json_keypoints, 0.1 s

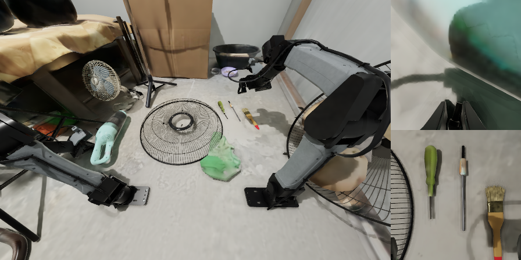R 456 -269 224, 51 11 -86, 22 -98 0, 98. L 239 590 15, 54 -25 -80, -59 -79 -15, 14. Camera -69 -3 548, 62 2 -78, 1 -100 -1
{"right": {"points": [395.8, -282.8, 327.0, 443.7, -211.6, 224.5, 469.1, -326.6, 224.2]}, "left": {"points": [174.4, 619.6, 111.4, 229.5, 576.1, 12.6, 249.4, 602.9, 17.7]}}

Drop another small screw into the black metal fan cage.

{"right": {"points": [395.6, -282.8, 326.9, 443.6, -211.4, 224.5, 469.2, -326.8, 224.2]}, "left": {"points": [172.6, 618.9, 108.3, 227.5, 576.6, 9.1, 245.9, 601.3, 13.6]}}
